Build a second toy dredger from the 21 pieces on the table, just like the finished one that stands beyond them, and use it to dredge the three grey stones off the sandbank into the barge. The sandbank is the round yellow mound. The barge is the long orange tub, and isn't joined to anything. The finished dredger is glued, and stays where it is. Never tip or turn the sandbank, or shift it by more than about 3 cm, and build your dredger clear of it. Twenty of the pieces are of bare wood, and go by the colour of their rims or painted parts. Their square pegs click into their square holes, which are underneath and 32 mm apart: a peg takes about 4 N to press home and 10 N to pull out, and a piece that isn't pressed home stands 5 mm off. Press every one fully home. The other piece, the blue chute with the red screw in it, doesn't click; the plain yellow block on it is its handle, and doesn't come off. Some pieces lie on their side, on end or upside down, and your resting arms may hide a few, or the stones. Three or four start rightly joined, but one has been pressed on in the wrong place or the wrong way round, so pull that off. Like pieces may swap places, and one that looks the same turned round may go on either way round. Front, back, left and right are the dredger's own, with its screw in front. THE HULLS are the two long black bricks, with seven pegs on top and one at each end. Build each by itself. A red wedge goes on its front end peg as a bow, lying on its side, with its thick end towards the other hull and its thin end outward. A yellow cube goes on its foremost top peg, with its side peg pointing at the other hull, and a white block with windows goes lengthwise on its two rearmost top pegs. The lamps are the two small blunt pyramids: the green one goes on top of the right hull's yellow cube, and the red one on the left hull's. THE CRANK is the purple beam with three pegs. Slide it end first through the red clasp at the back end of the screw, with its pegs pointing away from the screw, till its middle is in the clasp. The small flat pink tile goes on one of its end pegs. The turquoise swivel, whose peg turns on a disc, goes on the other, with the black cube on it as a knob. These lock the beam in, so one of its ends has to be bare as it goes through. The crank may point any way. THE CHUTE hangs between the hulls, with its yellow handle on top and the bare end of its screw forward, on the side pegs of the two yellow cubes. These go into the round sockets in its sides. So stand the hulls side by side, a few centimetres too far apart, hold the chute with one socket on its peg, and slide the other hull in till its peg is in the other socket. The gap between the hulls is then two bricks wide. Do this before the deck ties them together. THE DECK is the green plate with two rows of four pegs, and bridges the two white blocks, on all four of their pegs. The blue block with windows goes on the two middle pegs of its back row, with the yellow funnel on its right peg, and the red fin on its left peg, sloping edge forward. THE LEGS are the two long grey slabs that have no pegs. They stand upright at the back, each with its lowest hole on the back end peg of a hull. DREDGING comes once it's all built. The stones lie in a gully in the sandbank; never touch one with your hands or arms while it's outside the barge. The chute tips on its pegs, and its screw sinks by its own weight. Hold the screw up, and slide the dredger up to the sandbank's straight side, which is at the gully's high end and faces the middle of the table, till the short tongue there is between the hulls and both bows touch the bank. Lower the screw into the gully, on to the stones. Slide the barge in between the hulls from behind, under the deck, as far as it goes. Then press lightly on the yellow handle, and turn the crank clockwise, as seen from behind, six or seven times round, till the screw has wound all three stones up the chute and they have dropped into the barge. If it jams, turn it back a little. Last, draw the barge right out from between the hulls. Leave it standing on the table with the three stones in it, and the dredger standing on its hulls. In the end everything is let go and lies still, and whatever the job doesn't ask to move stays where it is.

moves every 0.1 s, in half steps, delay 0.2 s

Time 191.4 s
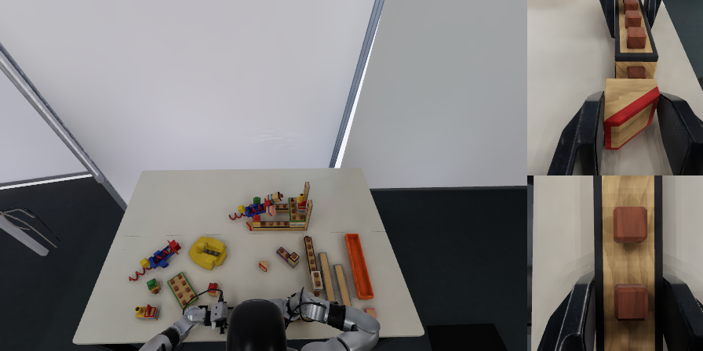C547 R507750311450587496492500600031e568701292 L485747311597525506506501400031e423710276

R501504496 L499506496
R503504497 L499506496
R503504497 L499506496
R501504496 L499506496
R503504497 L499506496
R503504497 L499506496
R501504496 L499506496
R501504496 L499506496
R503504497 L499506496
R503504497 L499502499
R501504496 L499500501500500500490
R503504497 L499500501500500500516
R501504496 L499500501500500500516
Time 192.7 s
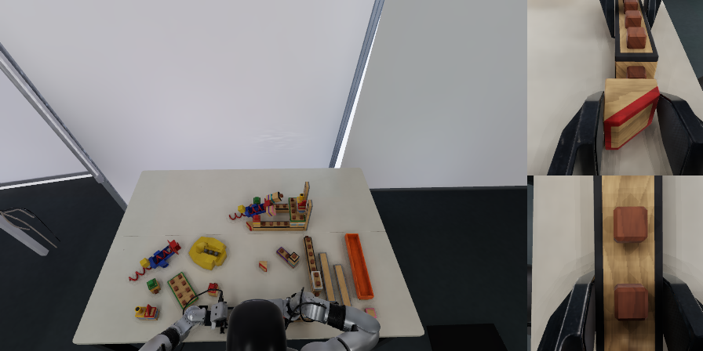C547 R507750311450587496492500600031e568701292 L485747311597525506506500400031e423710276

R501504496 L501496501501500499511
R503504497 L503488503504502496500
R501504496 L503488503504500496500
R501504496 L504488504504500496500
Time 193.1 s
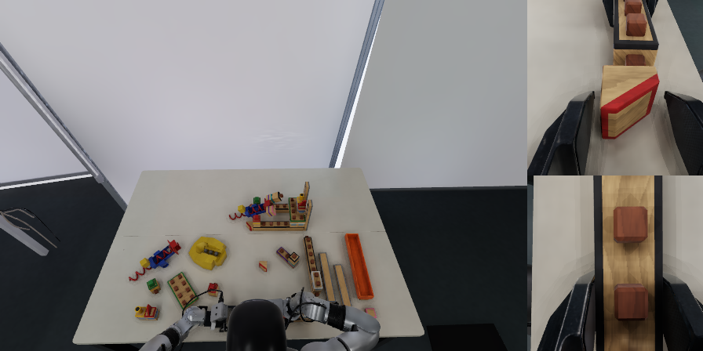C547 R507750311450587496492500600031e568701292 L484749310596528506506498400045e423710276

R503504497 L504488504504500496500
R501504496 L499490501
R501504496 L494492503
R501504496 L493496504
R503504497 L493498504
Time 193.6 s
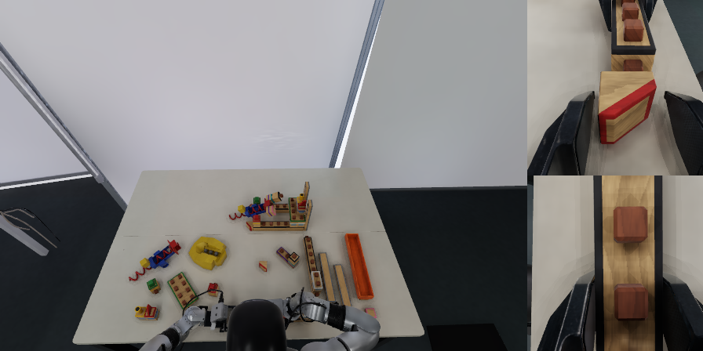C547 R507750311450587496492500600031e568701292 L484748310596527505505499400045e423710276

R503504497 L494500506500498500473
R501504496 L496498504500498500473
R501504496 L496498504500498500485
R503504497 L497498503500498500488
